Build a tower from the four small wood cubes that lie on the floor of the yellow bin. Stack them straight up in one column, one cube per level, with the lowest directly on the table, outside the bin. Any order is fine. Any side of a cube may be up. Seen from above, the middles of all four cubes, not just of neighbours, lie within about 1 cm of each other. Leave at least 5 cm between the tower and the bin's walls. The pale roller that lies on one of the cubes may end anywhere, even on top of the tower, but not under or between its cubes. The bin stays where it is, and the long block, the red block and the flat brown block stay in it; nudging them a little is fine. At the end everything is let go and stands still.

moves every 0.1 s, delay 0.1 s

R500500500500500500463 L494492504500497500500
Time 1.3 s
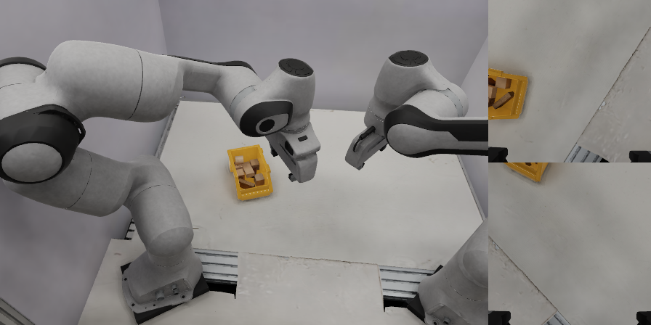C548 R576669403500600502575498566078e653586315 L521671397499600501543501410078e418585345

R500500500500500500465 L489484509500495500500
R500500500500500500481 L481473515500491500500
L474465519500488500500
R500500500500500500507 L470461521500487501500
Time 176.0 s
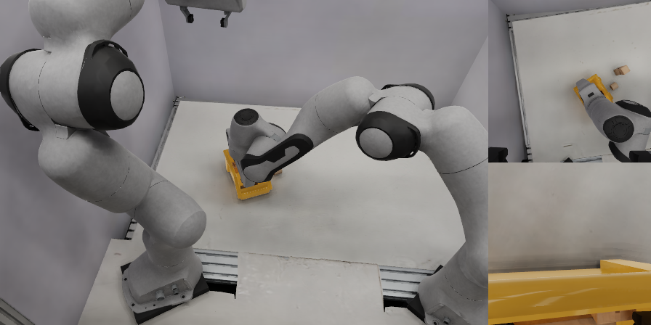C548 R491740454492598517470482593075e576627390 L473611465500600500597500474078e433579354

R500505500500501496500
R501505500499500497500
R502504501499500497500
R503504501499500497500
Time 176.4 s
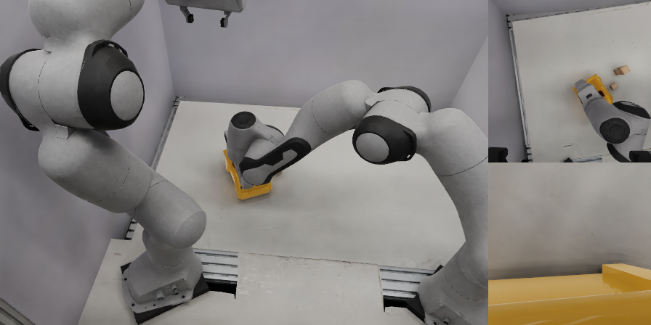C548 R490742453493598518470481593075e575628390 L473611465500600500597500474078e433579354

R504504500499500497500
R504504499
R504504498
R505506498
R505506498
R505506498
R505506498
R505506498
R505506498
R500500500500500500500
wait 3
R500500499500500500495
R501499498500500500495
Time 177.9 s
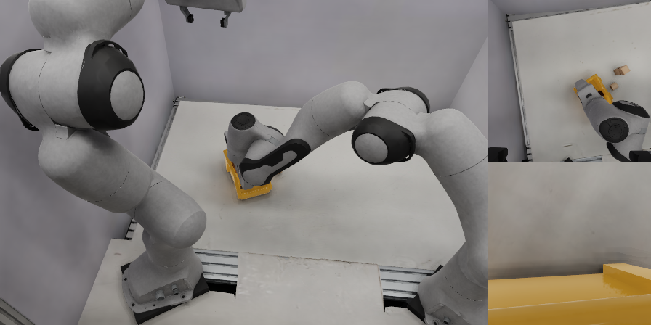C548 R490743454494598518469481593075e574629390 L473611465500600500597500474078e433579354

R501499497500500500495
R502499495500500500494
R502499494500500500495
R503499493499500500495
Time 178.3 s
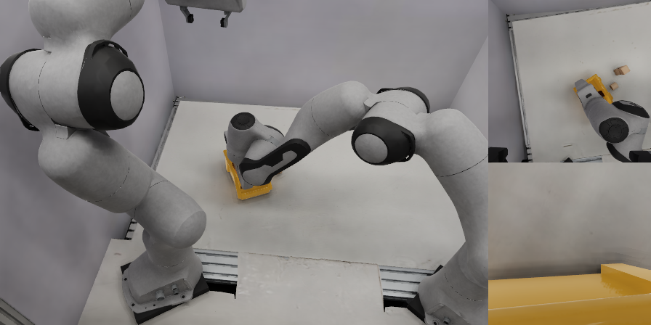C548 R490743454493598519469480593060e574629390 L473611465500600500597500474078e433579354

R504499492499500500494
R504499492499500500494
R505498491499500500494
R505500490499500499494
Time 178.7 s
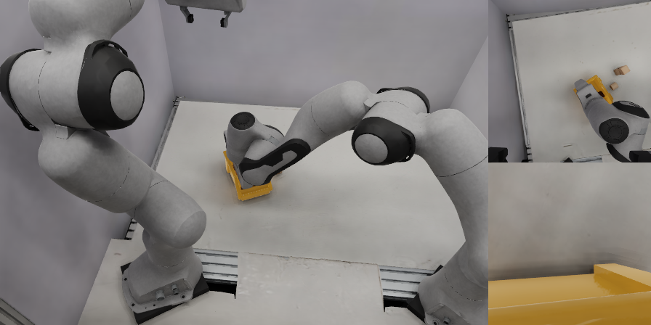C548 R490742454493598519469480593047e574629390 L473611465500600500597500474078e433579354

R505499491499500500494
R506499491499500500494
R506501490499500499495
R506500492499500500494
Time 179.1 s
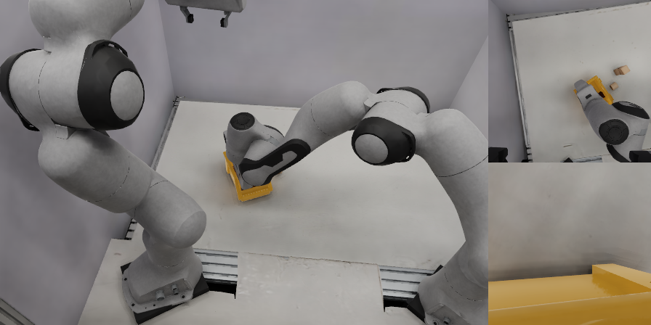C548 R489742454493598519470479593033e574629389 L473611465500600500597500474078e433579354

R506501491499500499495
R506502491
R506501492
R506501492
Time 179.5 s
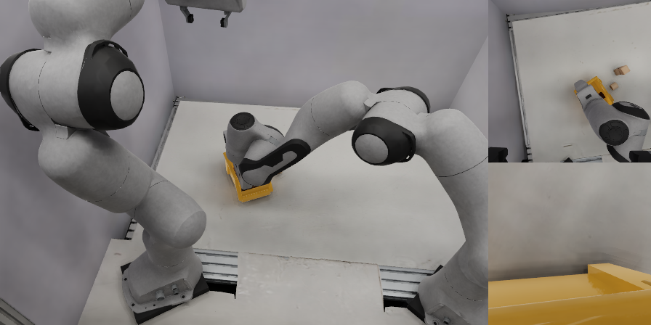C548 R489742454493598520470479593026e574628389 L473611465500600500597500474078e433579354

R506501492
R506501492
R506501493
R506501493
R506501494
R506493494
R506485495500500500500
R506480496
R505476497
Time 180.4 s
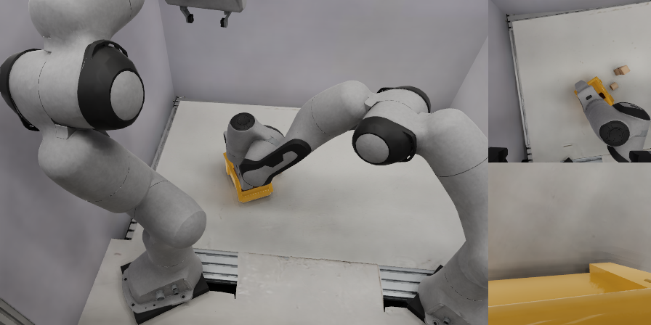C548 R490742453494598519469480593025e574628389 L473611465500600500597500474078e433579354

R502477502499499502500
R501481505497498503500
R501486508496497504500
R501490509494496505500
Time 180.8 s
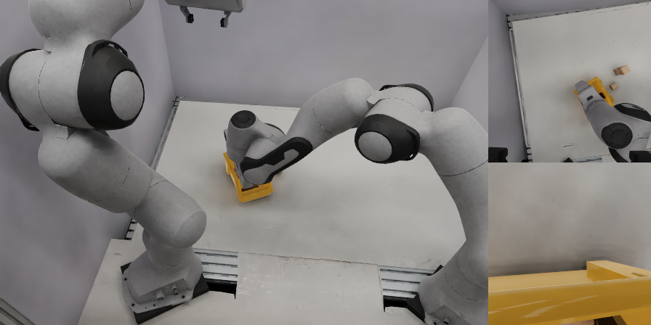C548 R490739453493598519469479593025e575626389 L473611465500600500597500474078e433579354

R501490508494496505500
R499491506495496505500
R498492503496497504500
R496492501496497504500
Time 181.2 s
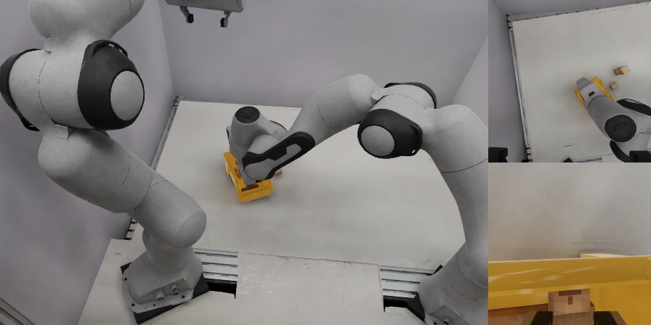C548 R491739455491598517469481593025e577626391 L473611465500600500597500474078e433579354

R495494500497497503500
R496496500497497503500
R497498502498498503500
R498501503498498502500
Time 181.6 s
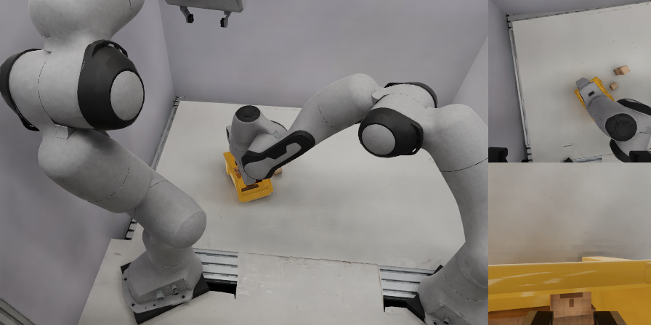C548 R491738454490598515468482593025e578626391 L473611465500600500597500474078e433579354

R498500503498498502500
R497499503498498503500
R496497503499498503500
R496496504499498503500
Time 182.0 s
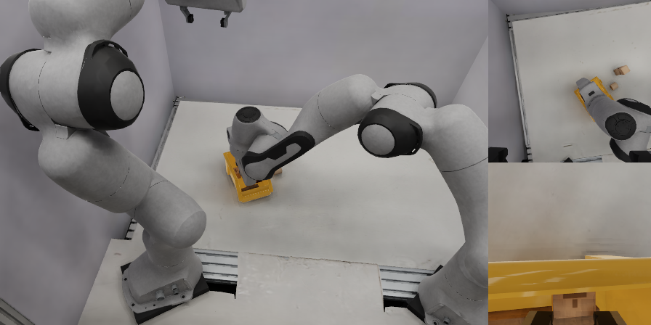C548 R491740454490598515468483593025e578626392 L473611465500600500597500474078e433579354

R496496504499498503500
R496496504499498503500
R496496504
R497497503
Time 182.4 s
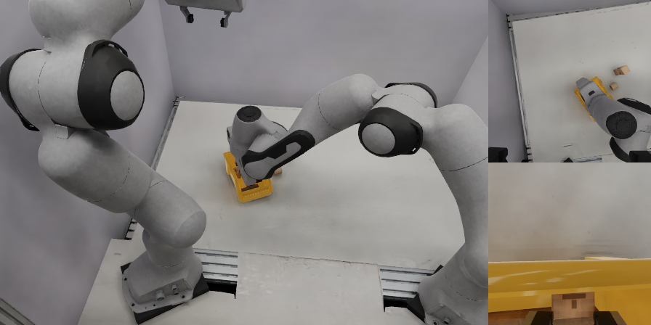C548 R491739454489598514467483593025e578626392 L473611465500600500597500474078e433579354

R497498502
R498499501
hold
hold
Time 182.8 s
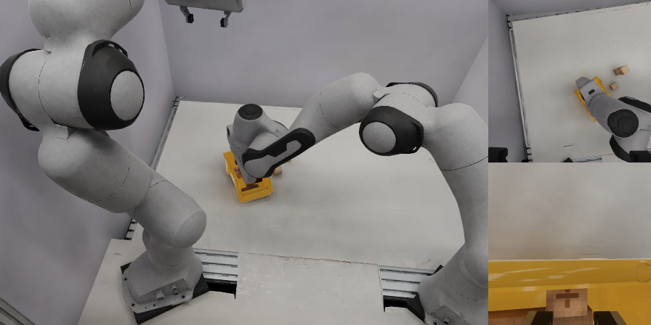C548 R490738455487598514467483593025e579626393 L473611465500600500597500474078e433579354

hold
hold
R500501500500500500528
R500501500500500500528
R500501500500500500517
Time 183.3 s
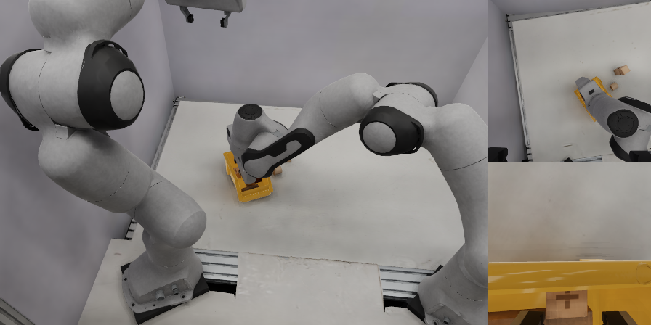C548 R490738455487598514467483593045e579626393 L473611465500600500597500474078e433579354

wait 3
R497501502
R495502503
R493504504
R493505503
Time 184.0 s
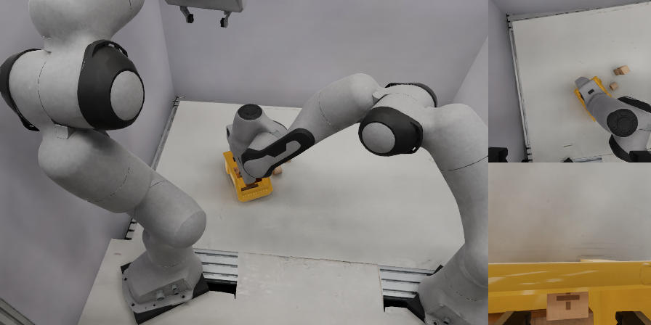C548 R490739456487598514467483593054e578627393 L473611465500600500597500474078e433579354

R494507502
R496508501
R497508500
R499507499
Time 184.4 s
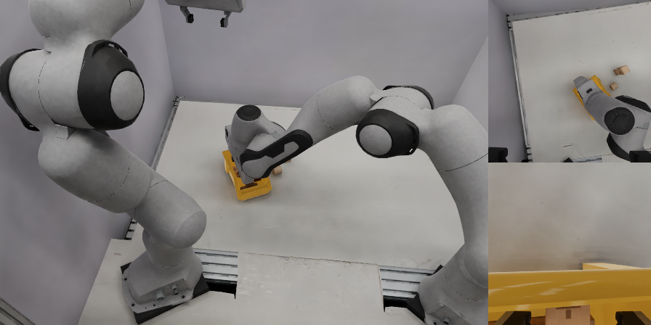C548 R489741456486598514467483593054e578629394 L473611465500600500597500474078e433579354

R500507498
R501506497
R501506497
R500504498
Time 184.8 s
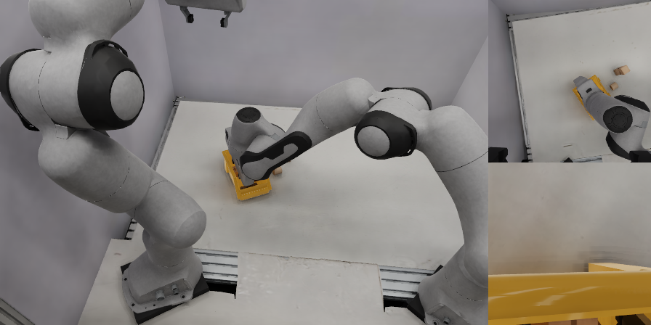C548 R489743456487598513467483593054e577631394 L473611465500600500597500474078e433579354

R500502498
R500502498
R500502498
R500502498
R500502498
R500502498
R500502498
R501502499
R502502499
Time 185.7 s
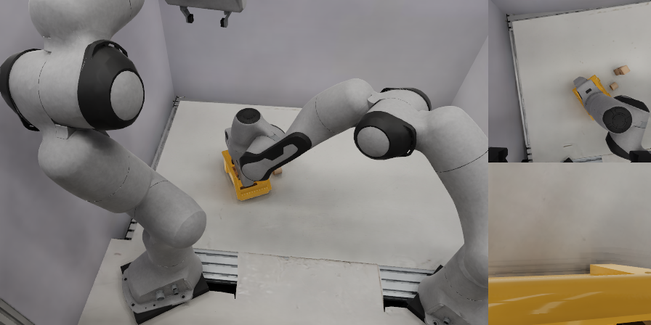C548 R489743456486598513467483593054e577631394 L473611465500600500597500474078e433579354

R502502500
R502502500
R502501500500501499467
R502501499500501499467
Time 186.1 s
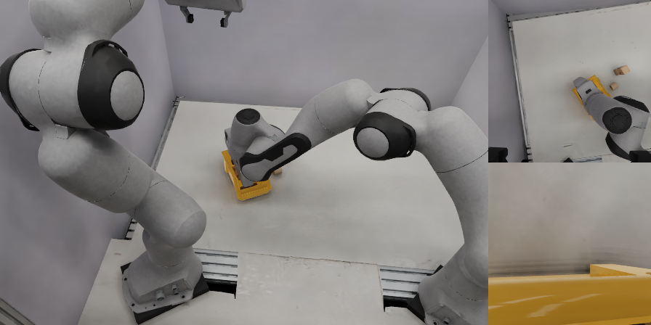C548 R488743456487598514466483593040e577631394 L473611465500600500597500474078e433579354

R502501499500501499481
R502501499500501499490
R502501499500501499490
R502501499500501499490
R504495497
R507489495
R511480492
R515471489
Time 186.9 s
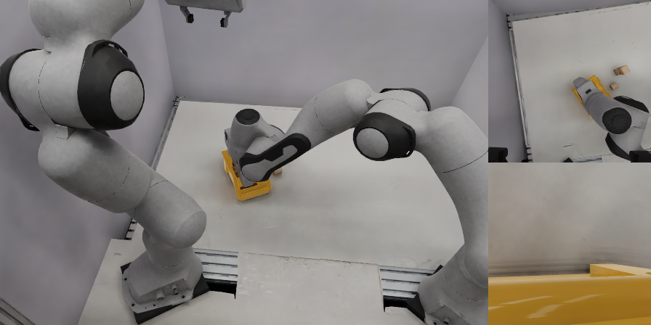C548 R489743456487598514466482592031e577630393 L473611465500600500597500474078e433579354

R518457488
R520446487
R518433489
R518426490
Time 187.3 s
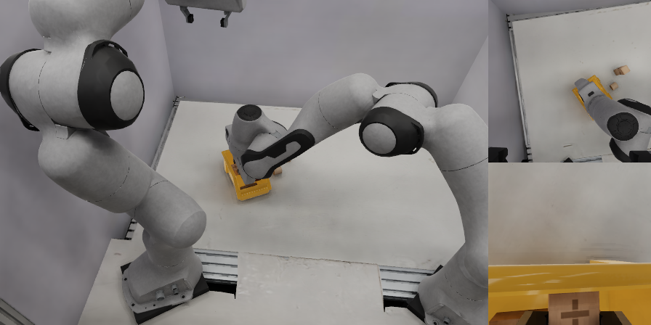C548 R490736454487598515465481592031e579624391 L473611465500600500597500474078e433579354

R527426497498502499490
R536430502497502498490
R548449509497501498490
R555467513497500498490
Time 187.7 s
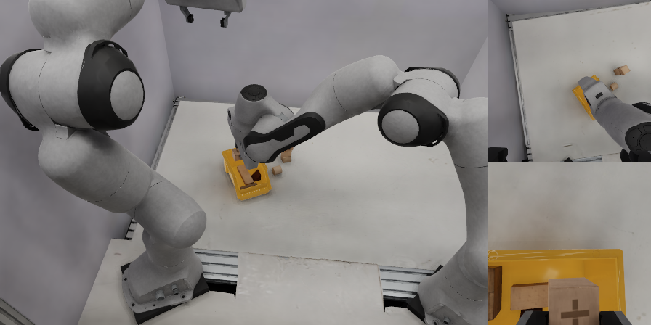C548 R493718456486598517467479592031e584613388 L473611465500600500597500474078e433579354

R558482514497500498490
R546490506496499498490
R543492506497499499490
R541491507
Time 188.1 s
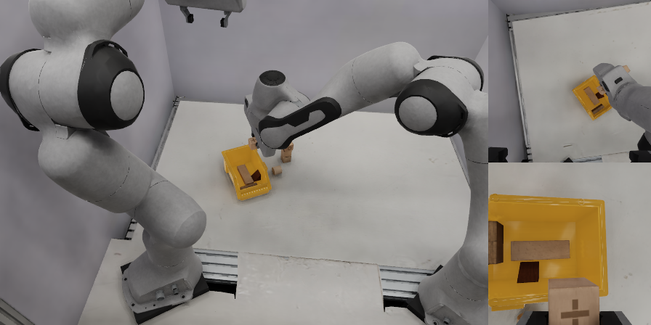C548 R506714463488598516468481593031e592608388 L473611465500600500597500474078e433579354

R542489509
R546489513
R548489514
R539489509
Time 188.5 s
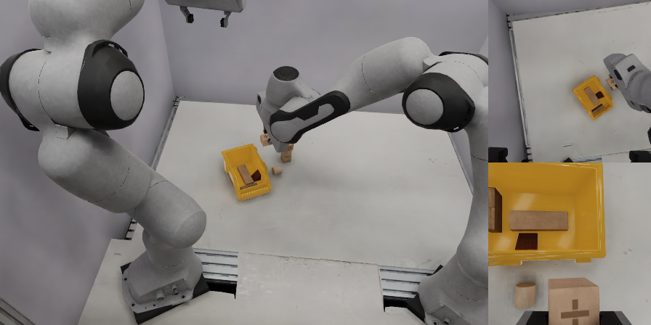C548 R517714468488598515467482593031e596606390 L473611465500600500597500474078e433579354

R537491507
R534493506
R526493501
R524496501
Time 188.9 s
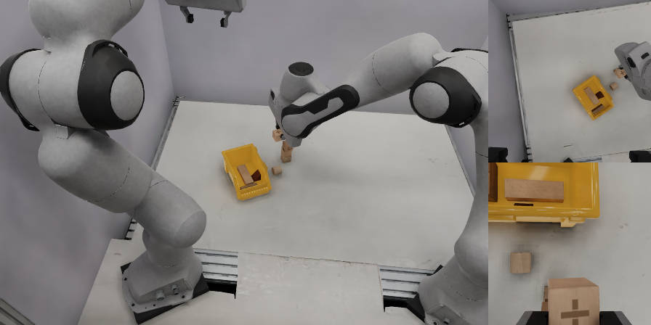C548 R527715474488598515467482593031e600605391 L473611465500600500597500474078e433579354

R521499500
R516498497
R513500497
R510502496
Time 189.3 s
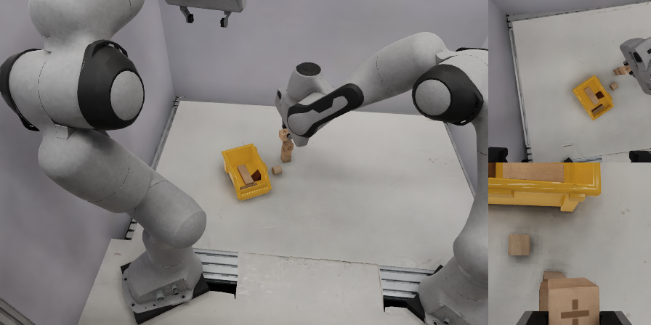C548 R533716476489598515467482593031e602605392 L473611465500600500597500474078e433579354

R508501496
R506502496
R505503497
R504501497
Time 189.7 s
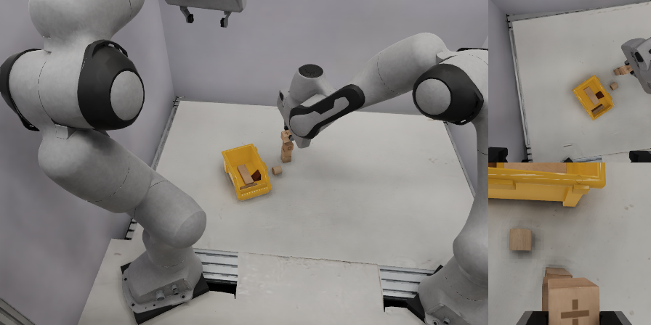C548 R534718475489598514467483593031e603605393 L473611465500600500597500474078e433579354

R503500497
R503498497
R503497497
R503496498
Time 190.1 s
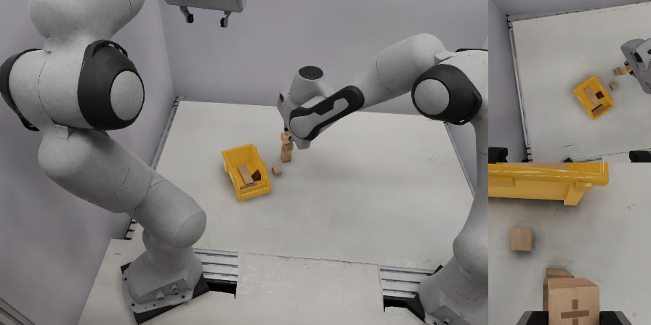C548 R534719475488598514467483593030e602605393 L473611465500600500597500474078e433579354

R503496497
R503498497
R503500497
R502501497
R501503497
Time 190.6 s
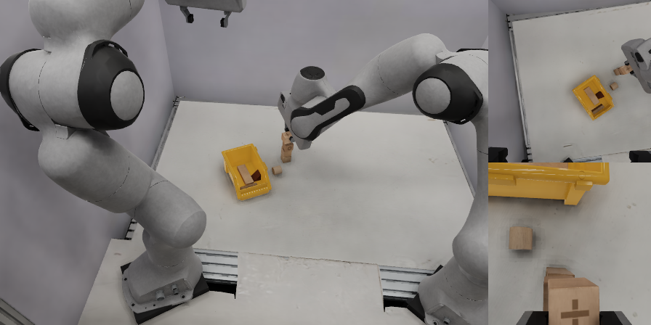C548 R535720475487598514467482593030e603605394 L473611465500600500597500474078e433579354

R500503497
R500503498
R499503499
R499503499
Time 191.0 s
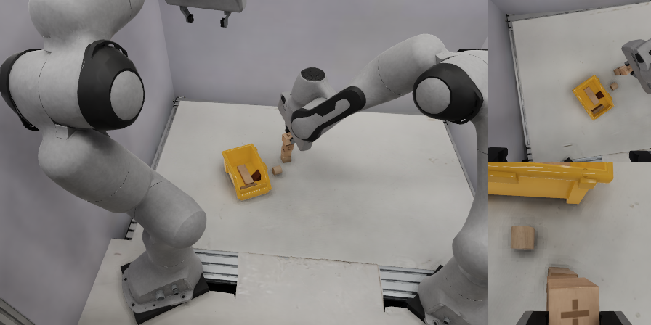C548 R535720475487598514467483593030e603605394 L473611465500600500597500474078e433579354

R499503500
R499503500
R499502500
R499502500
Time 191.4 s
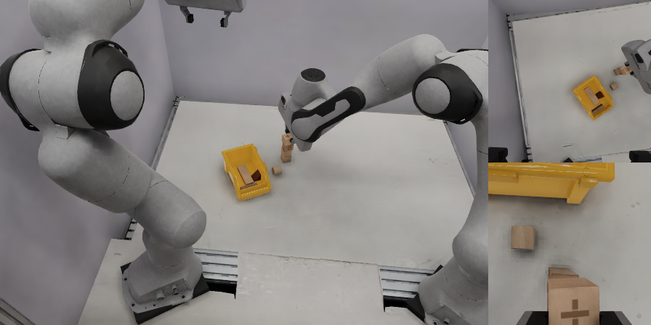C548 R535721475487598514467483593030e603606394 L473611465500600500597500474078e433579354

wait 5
R500500500500500500515
R500500501500500500515
R500500501500500500513
hold
